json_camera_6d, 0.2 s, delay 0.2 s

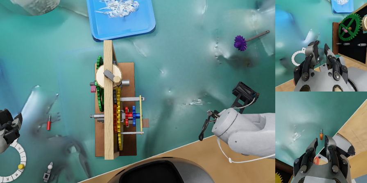R 277 92 914, 16 -3 99, 80 59 -11, 22. L -310 68 714, 18 -48 86, 97 -7 -24, 15. Camera 946, 0 -18 -98
{"right": {"position": [0.277, 0.092, 0.914], "rotation": [0.580, -0.806, -0.117, 0.799, 0.591, -0.109], "gripper": 0.022}, "left": {"position": [-0.310, 0.068, 0.714], "rotation": [-0.179, -0.872, -0.456, 0.968, -0.072, -0.241], "gripper": 0.015}}

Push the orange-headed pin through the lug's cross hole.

{"right": {"position": [0.277, 0.095, 0.926], "rotation": [0.587, -0.801, -0.118, 0.794, 0.598, -0.110], "gripper": 0.023}, "left": {"position": [-0.310, 0.068, 0.714], "rotation": [-0.179, -0.871, -0.457, 0.968, -0.073, -0.240], "gripper": 0.015}}
